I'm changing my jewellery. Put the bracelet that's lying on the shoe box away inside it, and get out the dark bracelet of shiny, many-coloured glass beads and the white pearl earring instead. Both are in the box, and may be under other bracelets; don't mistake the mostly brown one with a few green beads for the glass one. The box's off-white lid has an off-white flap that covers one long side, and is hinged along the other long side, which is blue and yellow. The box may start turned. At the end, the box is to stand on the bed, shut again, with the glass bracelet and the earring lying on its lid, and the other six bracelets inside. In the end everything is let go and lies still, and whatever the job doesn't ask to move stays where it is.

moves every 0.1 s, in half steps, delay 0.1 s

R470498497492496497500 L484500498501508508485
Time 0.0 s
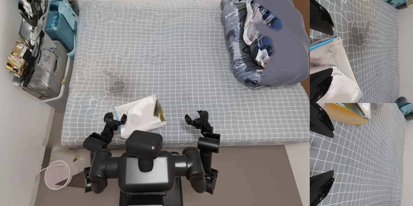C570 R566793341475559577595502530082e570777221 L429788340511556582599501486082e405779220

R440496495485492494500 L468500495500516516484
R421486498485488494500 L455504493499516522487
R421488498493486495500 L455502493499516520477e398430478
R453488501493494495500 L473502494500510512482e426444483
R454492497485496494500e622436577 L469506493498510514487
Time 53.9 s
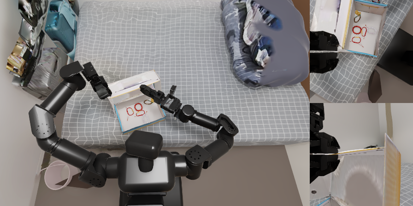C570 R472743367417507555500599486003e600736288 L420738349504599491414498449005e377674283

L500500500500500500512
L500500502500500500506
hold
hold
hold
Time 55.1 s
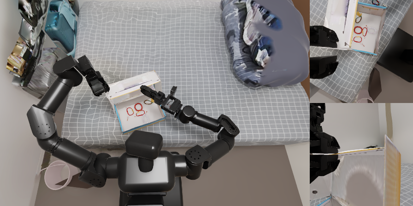C570 R474742364417507555499599487003e602736286 L416726349503599490414497450025e379671283

R513498453e518510462 L469484501502498500505
R515502456502500502500 L468492499502498500518
R521506443 L456494497500500500518
R525510429502498500500 L444494497500500498514e496496489
R513508453 L470500497500500498506e507484491
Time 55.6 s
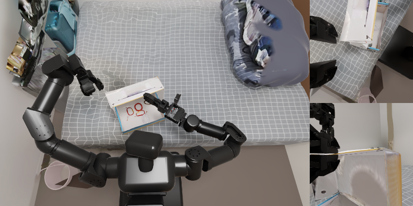C570 R479742351417504556498599490003e609734275 L406723349503600491413498450046e378670280

R513514455 L488498498
R519518442502500502500 L500498500
R523524431502500502500
R513518455 Le520476499
R513524457500498500500 Le525470498
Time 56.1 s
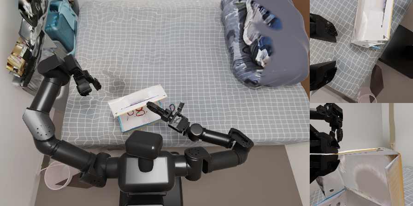C570 R484745338417502555497600492003e614728265 L404723349504600491413498450049e379668280

R518530446 L494496499
R522538435500498500500
R512526459
R512532463500500502500 Le522478499
R515538454 Le524476500
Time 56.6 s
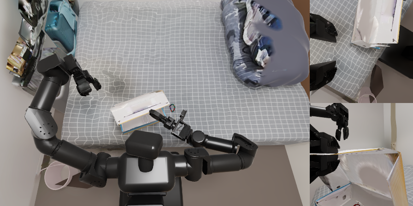C570 R488751327416500555497600495003e616723258 L404723349503600491413498450049e382665279

R519552442500500500500 L496498499
R512534463
R511540467
R514548462502500500500
R517562452
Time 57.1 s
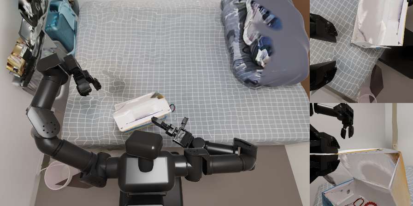C570 R492759316416498554496600498003e617722254 L403723349503600491414498450050e384663279

R510542471
R510544475500500502500
R509552469
R512572461500500500500
R508546475
